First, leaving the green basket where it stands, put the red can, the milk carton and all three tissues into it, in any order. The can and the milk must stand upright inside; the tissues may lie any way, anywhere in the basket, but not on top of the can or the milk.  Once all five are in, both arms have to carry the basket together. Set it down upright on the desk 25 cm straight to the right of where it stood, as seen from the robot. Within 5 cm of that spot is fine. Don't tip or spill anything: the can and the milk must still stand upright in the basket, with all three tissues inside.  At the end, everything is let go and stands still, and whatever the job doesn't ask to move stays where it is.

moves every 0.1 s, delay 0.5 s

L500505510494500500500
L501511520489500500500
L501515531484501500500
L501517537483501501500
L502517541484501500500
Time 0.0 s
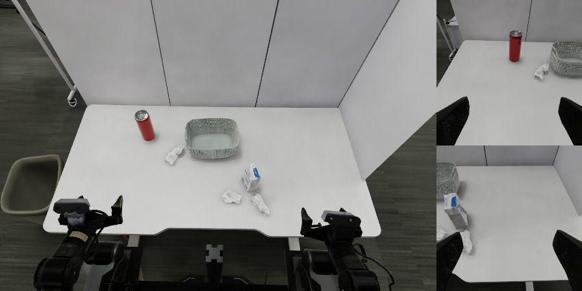C557 R573683316501549587600498499100 L419674322501548588600499499100

L502514542485501500500
L503511543488501500500
L502508544490501500500
L502507545493501500500
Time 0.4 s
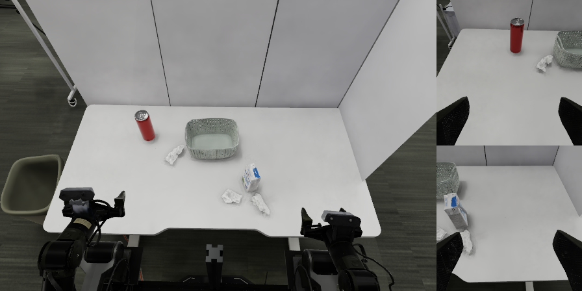C557 R573683316501549587600498499100 L419678328501560580600499500100

L501507546494501500500
L502507546496501500500
L502507546497501499500
L502507546498501499500
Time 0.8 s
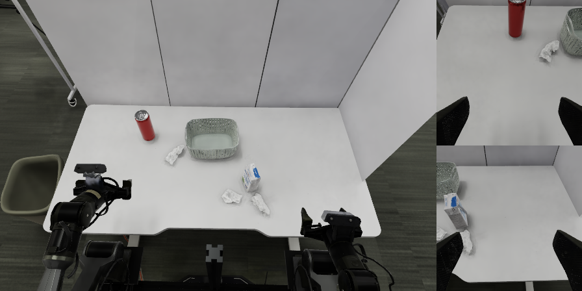C557 R573683316501549587600498499100 L420684340501574567600500499100

L502507546
L502507546500500499500
L502508546
L502507546
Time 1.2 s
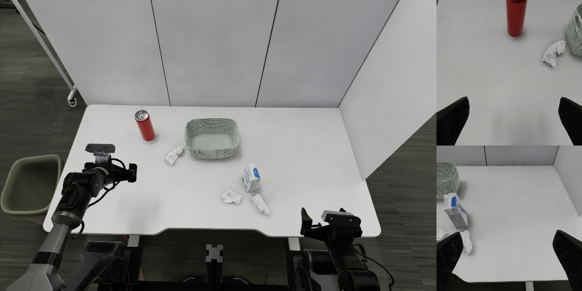C557 R573683316501549587600498499100 L421688354501580560600501497100

L502507546
L502508545502501499500
L502508545503501499500
L502509546504501500500
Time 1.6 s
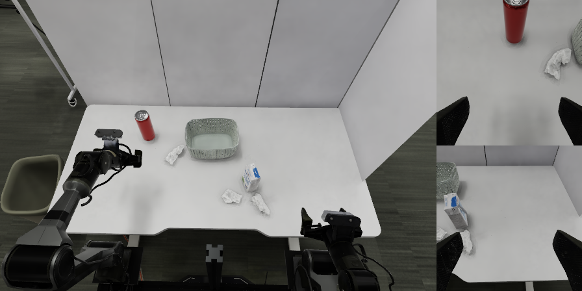C557 R573683316501549587600498499100 L422692368501583556600501497100

L502508543504500500500
L501504532504500499500
L501503527503500499500
L501503525503500500500
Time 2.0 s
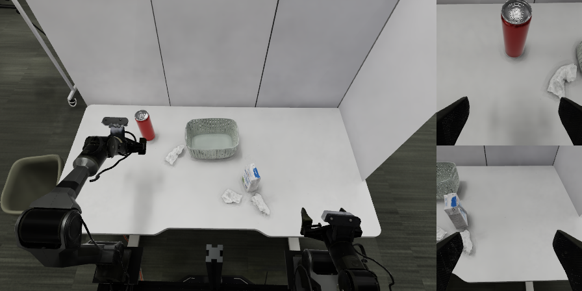C557 R573683316501549587600498499100 L422696382501583556600501496100

L501503524503500500500
L501501519503500500500
L501500516503500500500
L501500515
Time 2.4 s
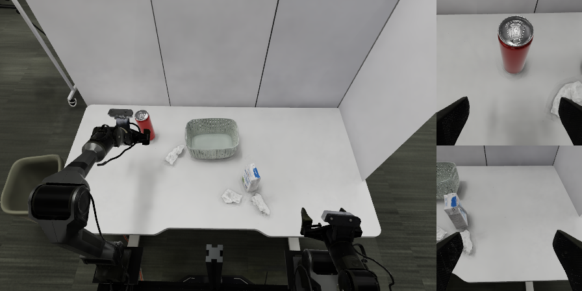C557 R573683316501549587600498499100 L423700393502582557600501496100

L500500514
L500500514
L500500513503500500500
L500500512
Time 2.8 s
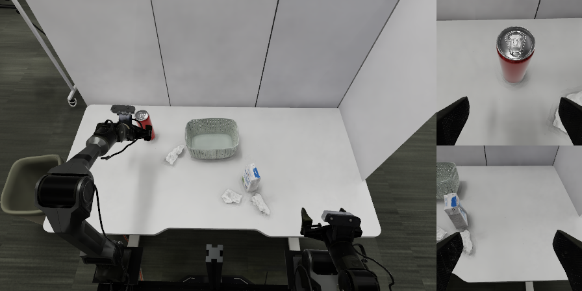C557 R573683316501549587600498499100 L423701399502581558600501496100

L500500512
L501499510
L501498507
L500497505
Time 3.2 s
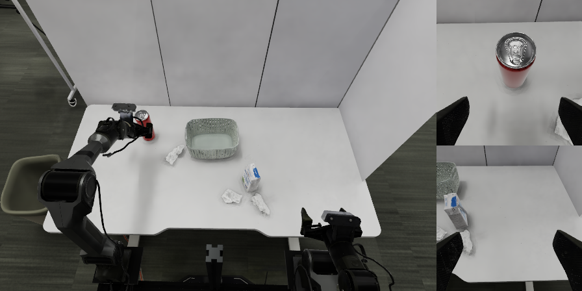C557 R573683316501549587600498499100 L423702402502581559600501496100

L500497505
L500497505
L501497505
L500498504
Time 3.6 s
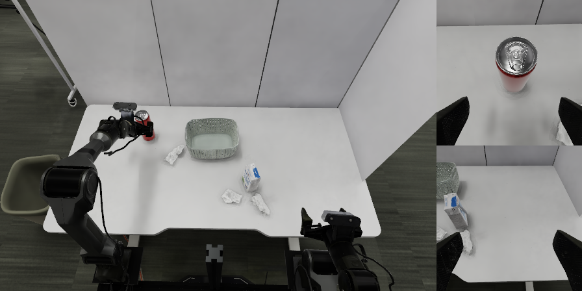C557 R573683316501549587600498499100 L423703404502580560600501496100

L500499502
hold
hold
hold
R499502510494499502500 L501505510500500500488
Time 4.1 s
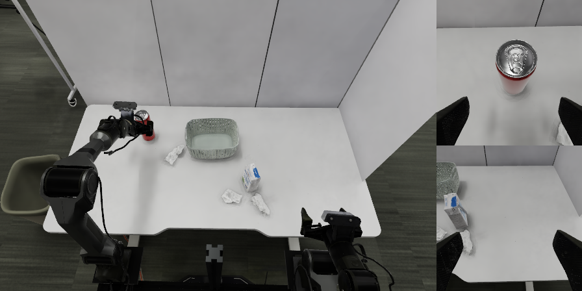C557 R573683316501549587600498499100 L423703405502580560600501496100

R499504521489499503500 L503509519501500500488
R495505532485498504500 L503513526501500499494
R493502538486498503500 L504515528
R487502540489498501500 L503514526
R483503539491497500500 L503513522
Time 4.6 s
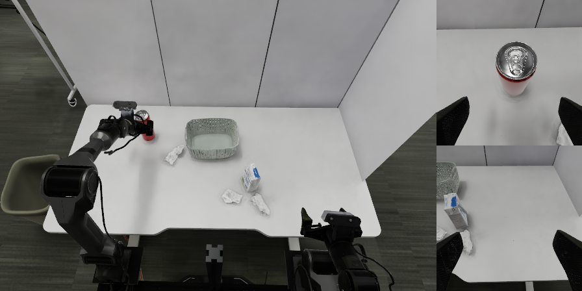C557 R573683317501550587600499500100 L423703405502579561600501496097

R477505536493496499500 L503510518
R474506534495496499500 L503508516
R472508531496495498500 L503505510
R469510528496494498500 L503502504
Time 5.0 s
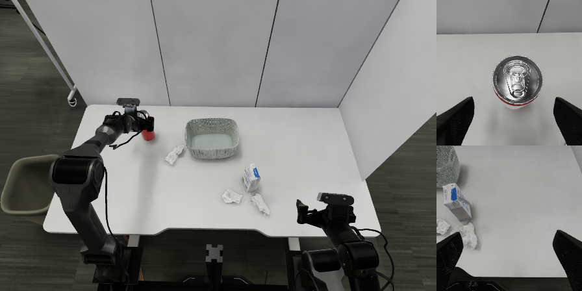C557 R571686325496565576600504502100 L424707414502579561600501496088

R467512524496494498500 L503500501500501500460
R465514522496494498500 L503499500500501500460
R465516518497493498500 L503499500500501500460
R464517516497493498500 L502500499500500499460
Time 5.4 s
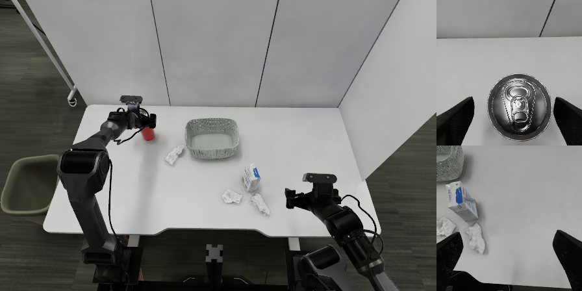C557 R564690336492574567600505507100 L424711420502579561600501496088

R464517513497493498500 L502500499500500499460
R464518511497493498500 L502500499500500499460
R467516508498493498500
R470515506498494499500
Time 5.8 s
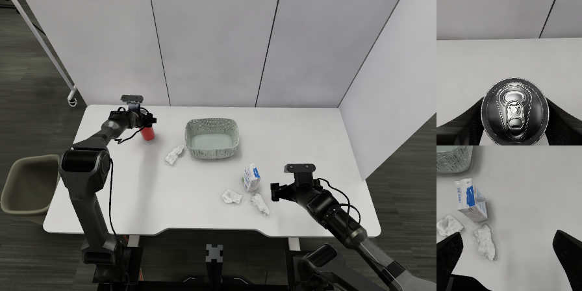C557 R554696342490579561599503513100 L424711421502579562600501495057

R475513505499495499500 L501489499
R479510505499495499500 L502477499
R486505504500497500500 L510466499500501500490
R491501504 L517455499
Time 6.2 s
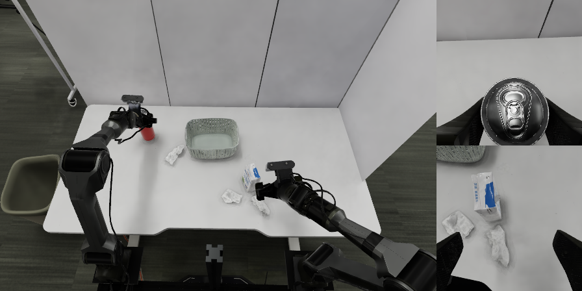C557 R543703346488583555598501520100 L424711421502579562600502494057

R495499504 L519447502505503500490
R496498504 L524445504507504501490
R496499503 L527447504507505501490
R496499504 L525455503506504501490
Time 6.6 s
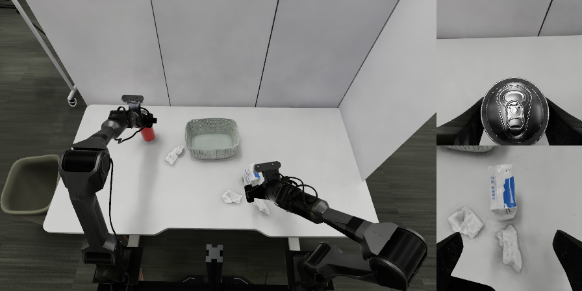C557 R536708346487585551597500525100 L425711420503581559600500495057

R497499503 L527457502506504501490
R498499502 L528456502506504501490
L532456502506505501490
L534456501506505501490
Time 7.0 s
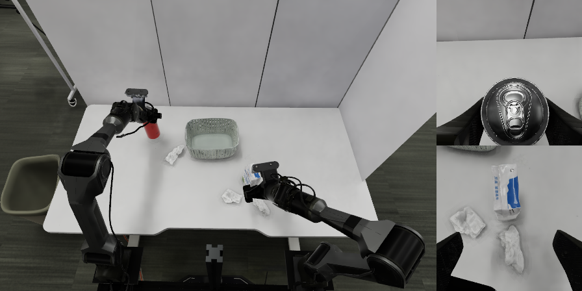C557 R536708346487585551597500525100 L432702418506582557600499492057

L536458501506506501490
L536462500506506501490
L536466501506506501490
L537471501505505501490
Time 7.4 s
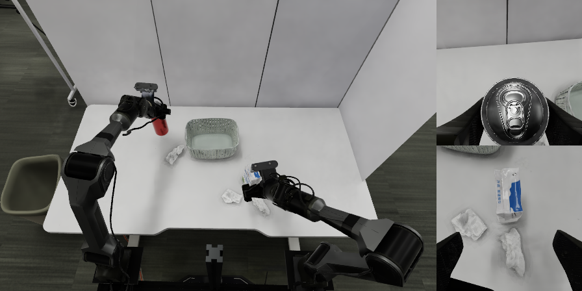C557 R535708347486585552596500526100 L443695418509582557599499487057

L537476501505505501490
L535479501505505501490
L524481502505503501490
L519482503505503500490
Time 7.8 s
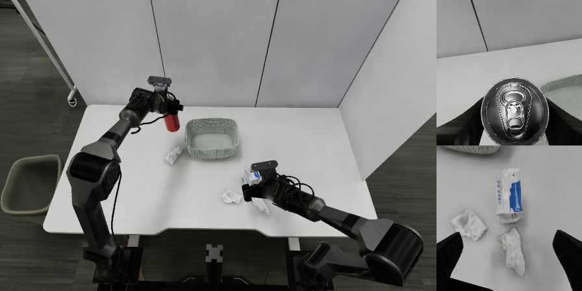C557 R535708347486584552596500526100 L456687416513581557598499480057

L516482504505502500490
L515482504505502500490
L512482504505502500490
L510482504506502500490
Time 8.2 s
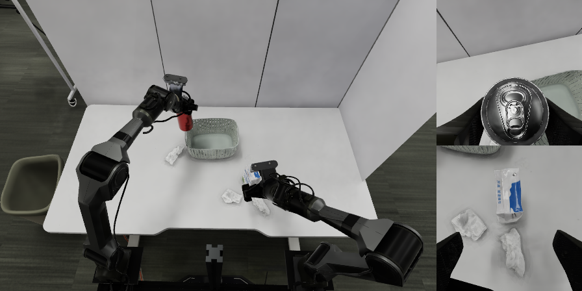C557 R535708347486584552596500526100 L469685415516581556597499474057

L507481505506501501490
L507481505506501500490
L507481505506501500490
L506481505506501500490
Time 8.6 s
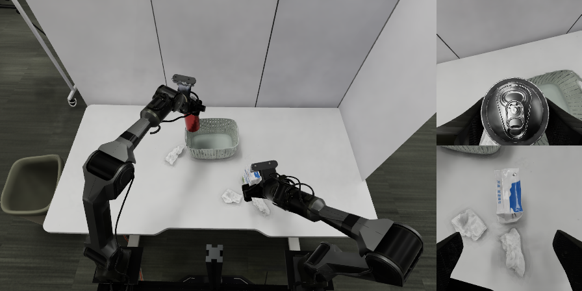C557 R535708347486584552596500526100 L475685414518581555596499471057

L505481505505501500490
L505481504505501500490
L502481504505500500490
L501482504506500500490
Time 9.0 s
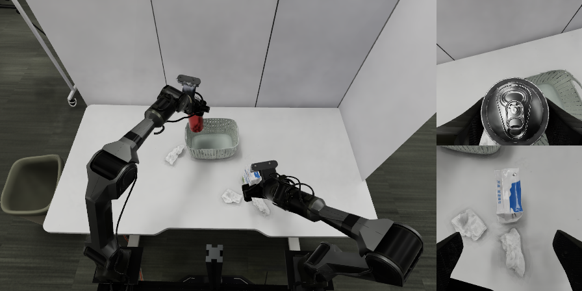C557 R535708347486584552596500526100 L479685414519581555595499470057

L499482505506500500490
L498482506506500500490
L498482506506500500490
L498481506506500500490
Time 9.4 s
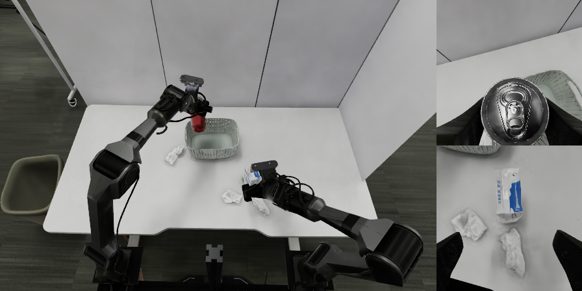C557 R535708347486584552596500526100 L481685414519582555595499468057

L498483505505500500490
L499486504504500499490
L499490502
L499493501
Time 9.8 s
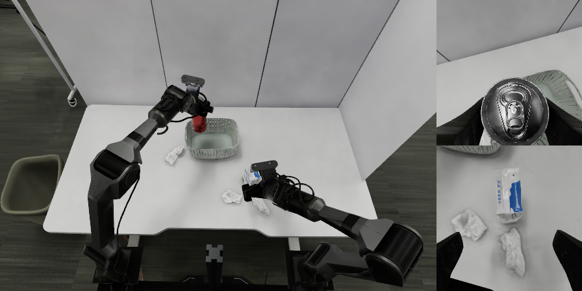C557 R535708347486584552596500526100 L482685413519582555595499468057

L499495501
L500497501
hold
hold
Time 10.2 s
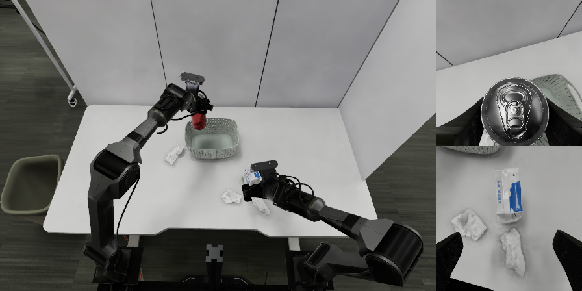C557 R535708347486584552596500526100 L481682415519580557595501468057

hold
hold
R499502503500499500472 L499511500
R498504506500499500472 L499521500
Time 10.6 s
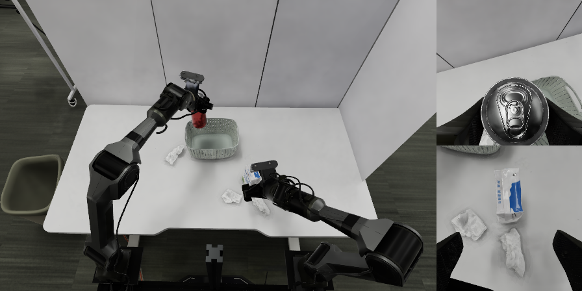C557 R535708347486584552596500526100 L481681415519579558595500468057

R496510516500498500485 L499533500
R494515525 L499543500
R493517529501498500500 L499546500
R492517529 L499547500
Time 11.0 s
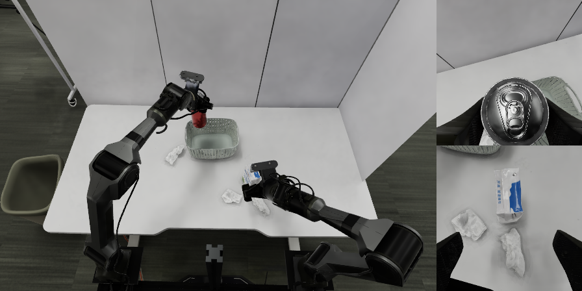C557 R535708347486585552596500526094 L482680415519579558595500468057

R493514525 L499547500
R494512522 L499546500
R495510518 L499542500
R496508516 L499537499
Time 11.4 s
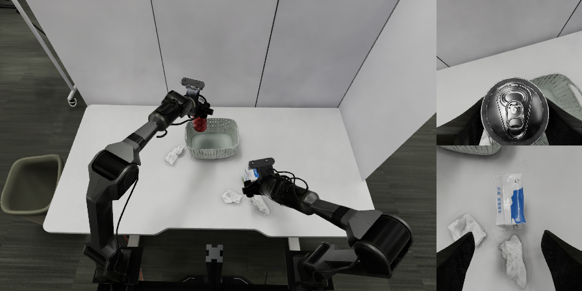C557 R533712352486585551596500528073 L482688415520578559595500467057

R498505510 L499533499
R500502506 L499531499
R501500503501500500460 L499527498
R501499502501500500460 L498523497
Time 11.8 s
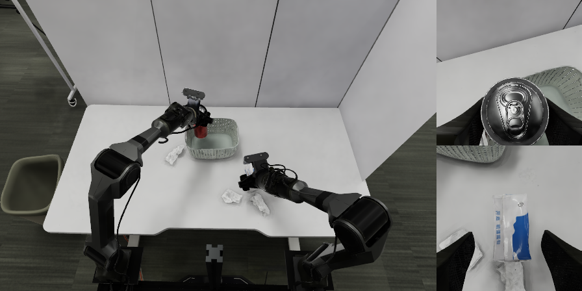C557 R531718360485585551596499530073 L482700415521578560595500468057

R502499501500500500460 L498518497
R502499501500501500461 L498514497
R502500501500501501465 L498513497498500501514
R501500501500501500466 L498513496498500501514
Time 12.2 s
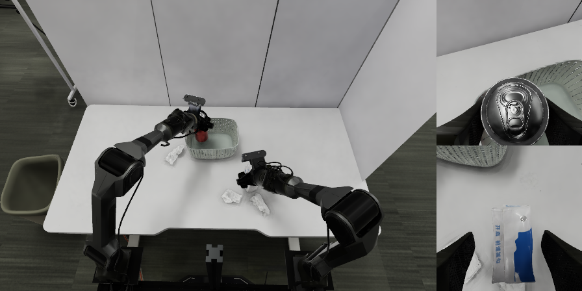C557 R530719363485585551595499530066 L482707416521577560595500468057

R501500500500500500466 L498513496497500501512
L495517494495499502500
L494519493494499503500
L495518493495499503500
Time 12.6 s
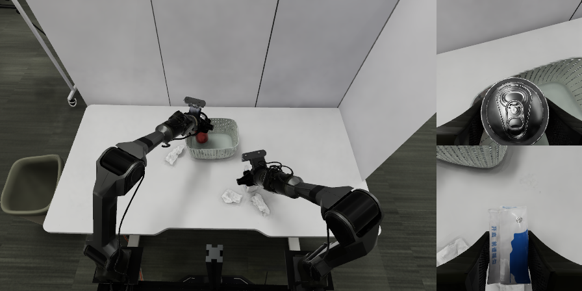C557 R530719363485584551595499530036 L482709416521577560595500468057

R500488501 L496512492495500503500
R500476501 L497505493496500502500
R496456507501499501490 L496487491
R491438514503498502490 L496471487
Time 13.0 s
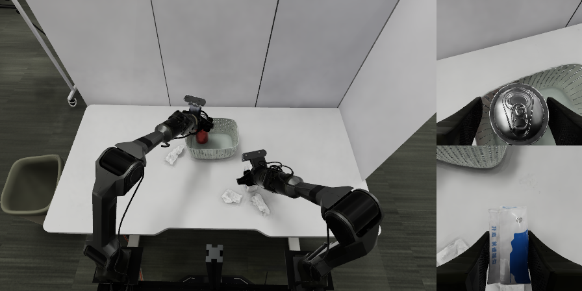C557 R530719364485584551596499530036 L483707417522575562594499467069

R486430521503496503490 L497459482
R484430524503495503490 L498454478500501499500
R483440524502494502490 L503464472499504498530
R483449523502493502490 L507476467498507497530
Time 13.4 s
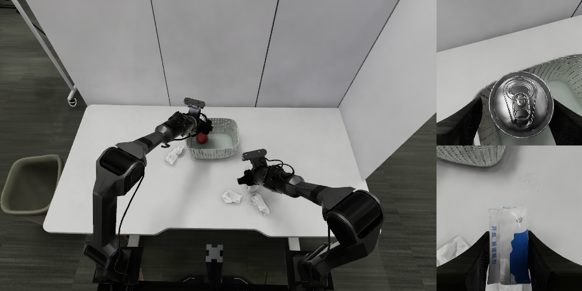C557 R531717363486586550595498530036 L481710415520578559595501468069

R486465518502494501490 L509487472498507497516
R484474521502494501490 L512495469498508496500
R481477526502494501490 L515498465498510495500
R478479532502492502490 L518498460499512494500
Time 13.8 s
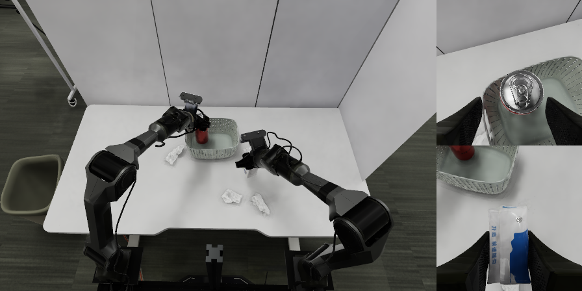C557 R527698371483584551594499533036 L479699410520578559595500468076

R476481535503491503490 L520496460500512493500
R475487536503491503490 L520495460500512492500
R474491536503491502490 L519496461500512492500
R474494536503491502490 L519496461500512492500
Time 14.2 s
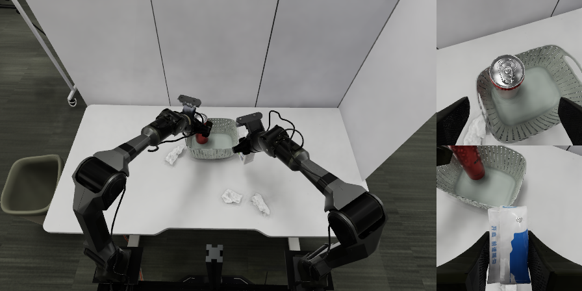C557 R523688378480584551592498539035 L480695400526580555592497462099

R474495536503491503490 L519497460500512493500
R476495533503492503490 L518499460501512494500
R477494531503492503490 L516501460501512495500
R480492526503493503490 L512507462502511499500
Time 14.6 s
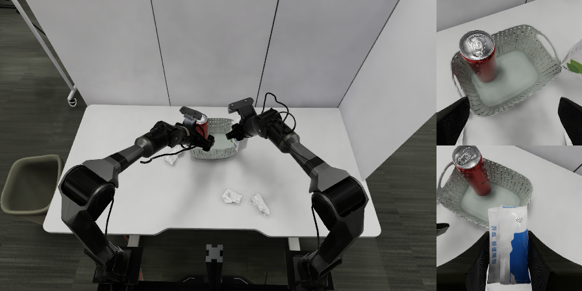C557 R517686390475583549588499547035 L484696387537580548586490451099

R482490521504494503490 L508510466502510501500
R487488513503496503490 L506507477502506501500
R490487508503498503490 L502508485504505503500
R492486505503498503490 L499509490504503505500
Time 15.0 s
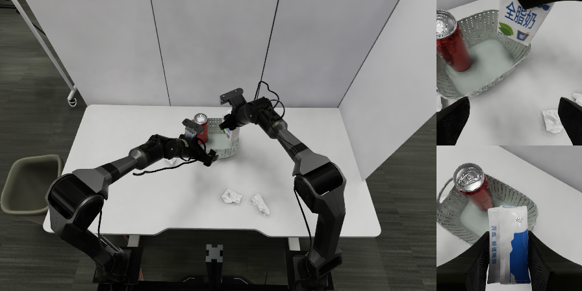C557 R510689402471583547584498554035 L489697373547578541578484440099

R493485505503499503490 L497511492505503506500
R494485504503499503490 L498507495504502504500
R494485502503499503490 L498505498504501503500
R495485501503499503490 L499504500503501503500
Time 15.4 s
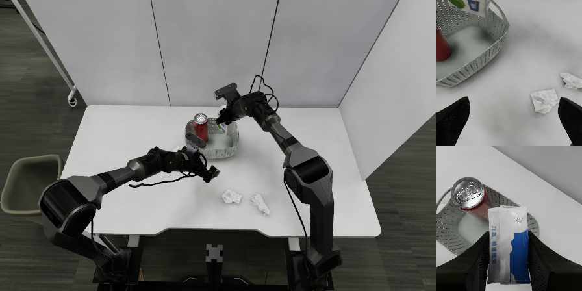C557 R507691409468583546581498559035 L490701362550579536572485433099

R495485500503499503490 L498505500503501504500
R495485500503499503490 L498506500503501504500
R495485500502499503490 L499507499503500503500
R495486501502500503490 L499507499502500503500
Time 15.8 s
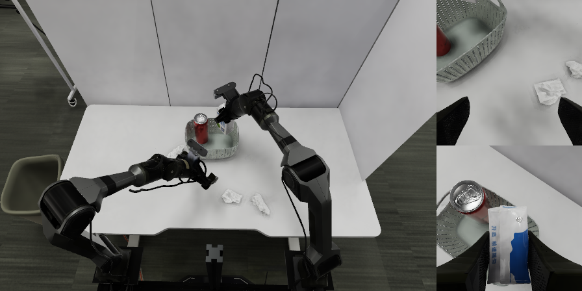C557 R506691410468583546580498559035 L489705360546581537571492430099

R497488500502500502490 L500507500502501503500
R498494499 L501505500
R499496499 L502504499
R500497500 L503502499
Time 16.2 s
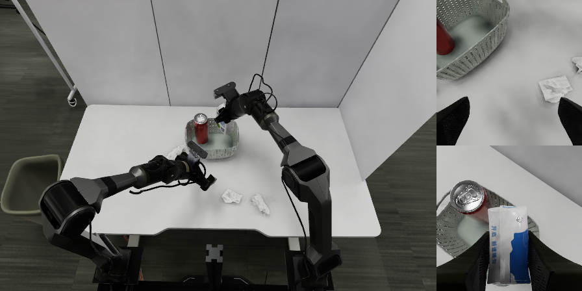C557 R506690410468583546580498560035 L487707360542582539571497430099

R501498500 L503502499
L503502499
L503502499
L502501500
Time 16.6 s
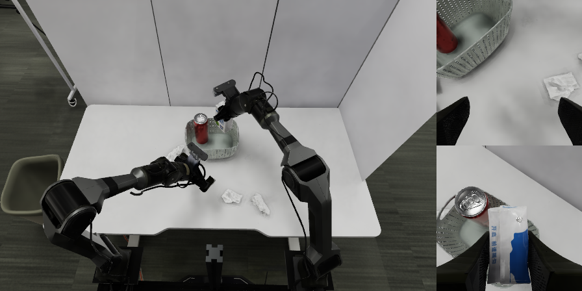C557 R505688411466582547580499560035 L486708360540582541571500430099

hold
hold
hold
hold
